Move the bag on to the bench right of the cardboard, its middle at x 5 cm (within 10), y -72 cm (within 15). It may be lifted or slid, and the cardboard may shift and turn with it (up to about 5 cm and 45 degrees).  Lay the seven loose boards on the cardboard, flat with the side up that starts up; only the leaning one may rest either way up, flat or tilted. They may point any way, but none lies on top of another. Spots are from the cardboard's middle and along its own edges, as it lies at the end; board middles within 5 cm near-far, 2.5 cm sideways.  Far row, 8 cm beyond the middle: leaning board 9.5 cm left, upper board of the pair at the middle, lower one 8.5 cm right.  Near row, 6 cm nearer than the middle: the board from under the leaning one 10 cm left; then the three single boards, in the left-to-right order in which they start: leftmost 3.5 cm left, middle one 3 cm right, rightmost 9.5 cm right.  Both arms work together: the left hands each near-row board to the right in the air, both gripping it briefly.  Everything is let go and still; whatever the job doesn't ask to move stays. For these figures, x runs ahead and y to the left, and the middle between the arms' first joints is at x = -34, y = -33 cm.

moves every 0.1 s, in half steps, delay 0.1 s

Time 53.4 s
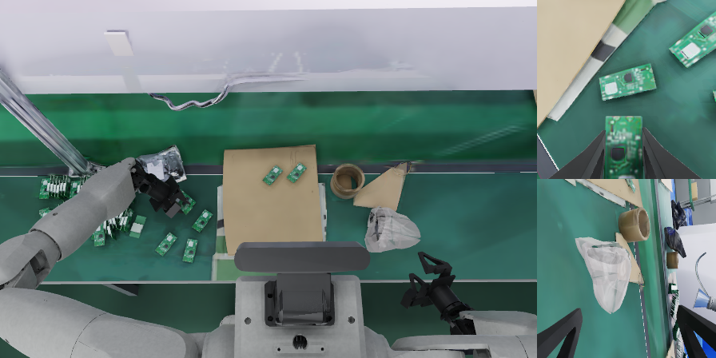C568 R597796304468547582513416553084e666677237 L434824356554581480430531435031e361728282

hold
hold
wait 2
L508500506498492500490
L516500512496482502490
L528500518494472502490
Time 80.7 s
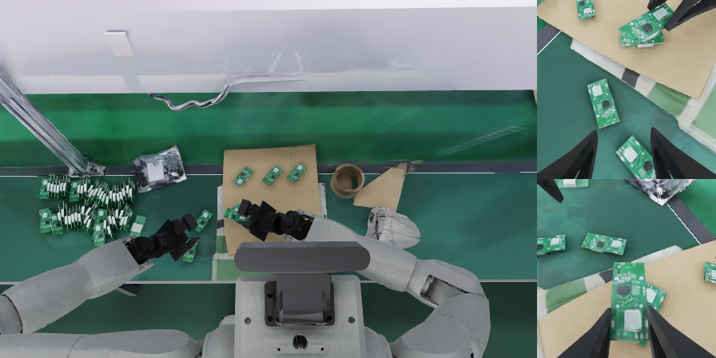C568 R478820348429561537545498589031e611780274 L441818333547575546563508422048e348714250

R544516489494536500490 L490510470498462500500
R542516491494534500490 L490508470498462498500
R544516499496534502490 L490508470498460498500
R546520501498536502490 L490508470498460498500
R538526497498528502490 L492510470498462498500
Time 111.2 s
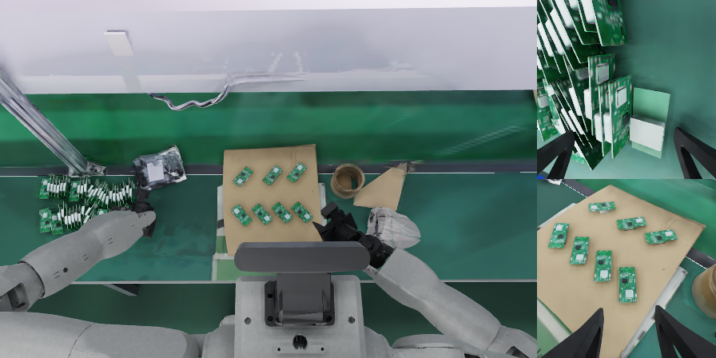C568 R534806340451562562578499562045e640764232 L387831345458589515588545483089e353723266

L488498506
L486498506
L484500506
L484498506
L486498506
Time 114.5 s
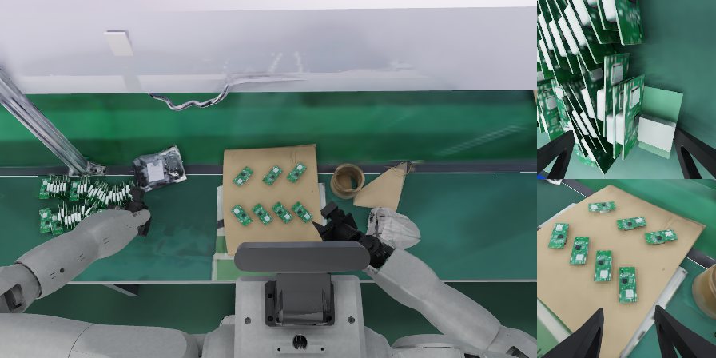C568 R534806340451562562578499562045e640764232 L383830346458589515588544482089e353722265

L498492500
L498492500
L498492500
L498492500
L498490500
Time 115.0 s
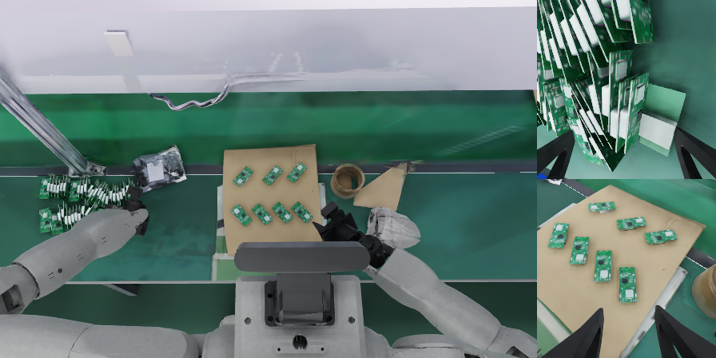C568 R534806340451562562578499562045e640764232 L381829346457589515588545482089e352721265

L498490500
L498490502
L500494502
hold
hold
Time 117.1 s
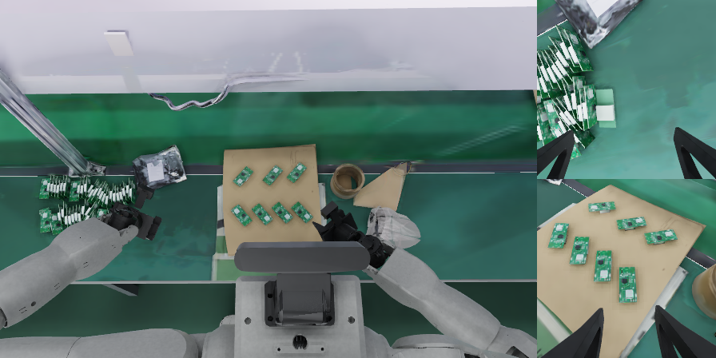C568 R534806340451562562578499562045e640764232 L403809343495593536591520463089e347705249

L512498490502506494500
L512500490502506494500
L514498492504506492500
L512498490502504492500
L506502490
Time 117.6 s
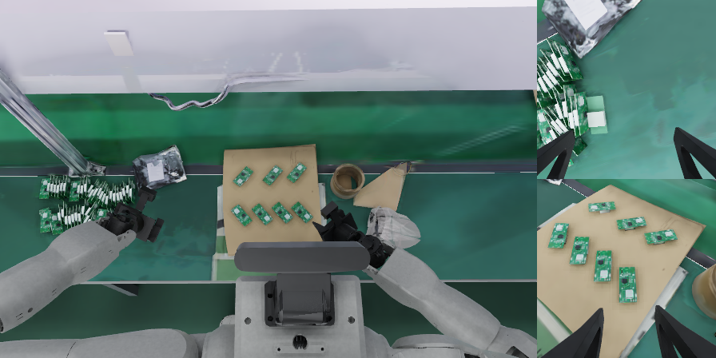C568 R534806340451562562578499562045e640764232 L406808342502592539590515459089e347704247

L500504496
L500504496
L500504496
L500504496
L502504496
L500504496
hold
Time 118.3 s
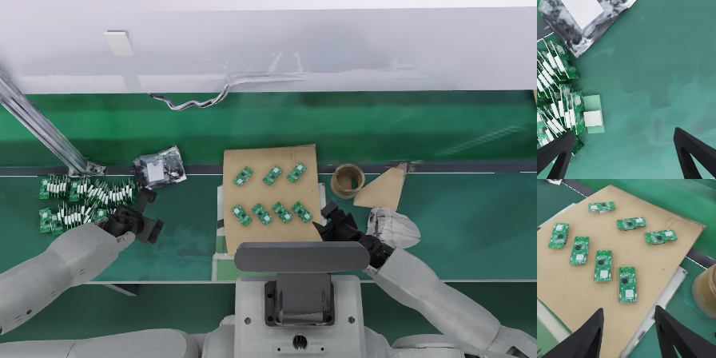C568 R534806340451562562578499562045e640764232 L406808341503592539590515459089e347703246

hold
hold
hold
hold
hold
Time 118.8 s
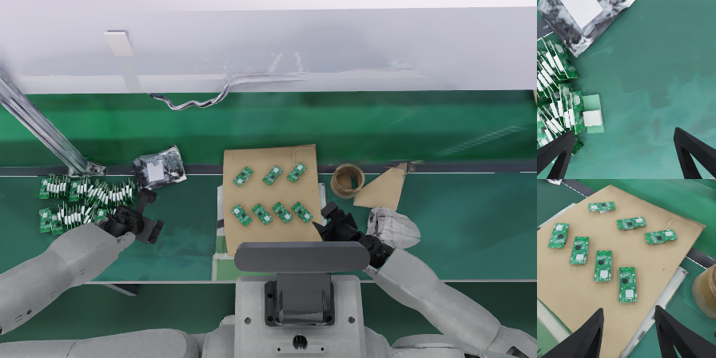C568 R534806340451562562578499562045e640764232 L406808341503592539590515458089e347703246

hold
hold
hold
hold
hold
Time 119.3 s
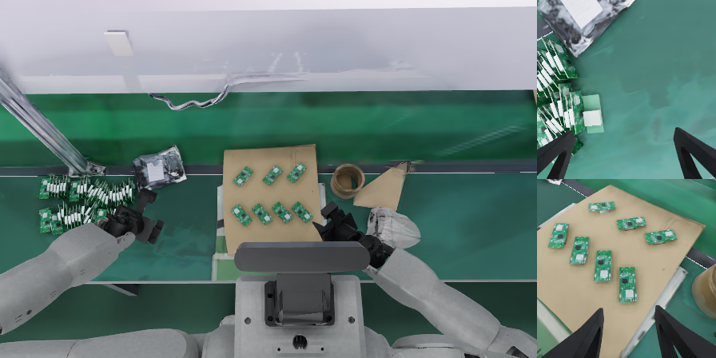C568 R534806340451562562578499562045e640764232 L406808341503592539590515458089e347703246

hold
hold
hold
hold
hold
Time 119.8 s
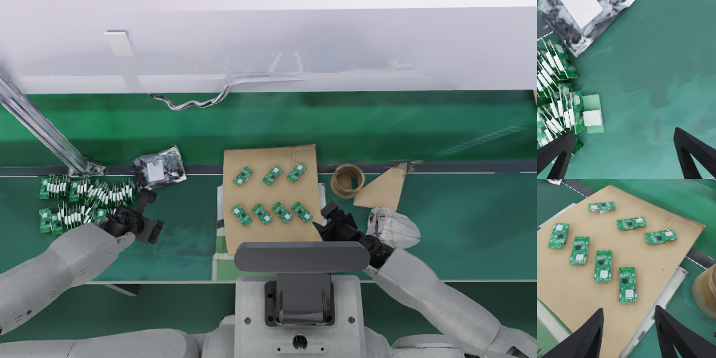C568 R534806340451562562578499562045e640764232 L406808341503592539590515458089e347703246

done
